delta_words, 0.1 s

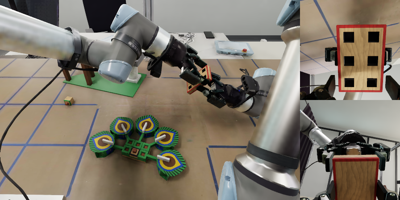R 167 339 476, -89 -46 2, 12 -17 98, 63. L 181 307 469, 83 56 0, 12 -17 98, 77. Camera 587, 0 67 75, 100 1 0

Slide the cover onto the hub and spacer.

R right 0 close 40 L left 12 up 9 tipaway 0
